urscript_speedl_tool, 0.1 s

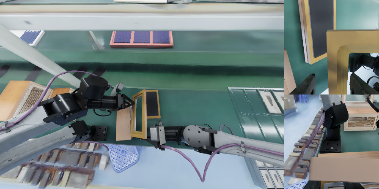R -10 377 -40, -99 15 -3, -3 0 100, 22. L -71 402 100, 74 66 11, 66 -75 1, 35. Camera 568, -2 94 35, 100 2 0

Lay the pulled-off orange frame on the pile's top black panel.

speedl(in_tool([0.000, 0.000, 0.000, 0.00, 0.00, 0.00]), a=5) # right
rq_move(255) # right
speedl(in_tool([-0.003, -0.003, 0.028, 0.00, 0.00, 0.00]), a=5) # left
rq_move(153) # left
